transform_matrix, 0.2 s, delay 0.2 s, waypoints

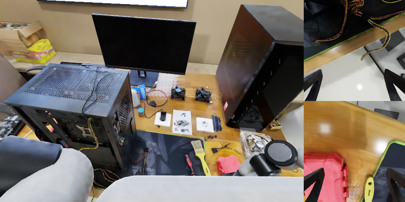R 208 -230 76, -8 -1 -100, -16 99 0, 90. L 184 398 92, 42 -29 -86, -57 -82 0, 88. Base. Camera 64 57 689, 70 0 -72, 1 -100 0
right matrix: -0.985 -0.157 -0.076 0.208 -0.156 0.988 -0.015 -0.230 0.078 -0.003 -0.997 0.076; gripper: 0.090
left matrix: 0.708 -0.570 0.417 0.184 -0.494 -0.821 -0.286 0.398 0.506 -0.003 -0.863 0.092; gripper: 0.088
base: 0.000 0.000 0.000

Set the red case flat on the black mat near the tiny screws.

right matrix: -0.986 -0.155 -0.063 0.207 -0.155 0.988 -0.018 -0.230 0.065 -0.008 -0.998 0.077
left matrix: 0.703 -0.571 0.425 0.184 -0.489 -0.821 -0.294 0.398 0.516 -0.001 -0.857 0.092; gripper: 0.090
base: 0.000 -0.010 0.005
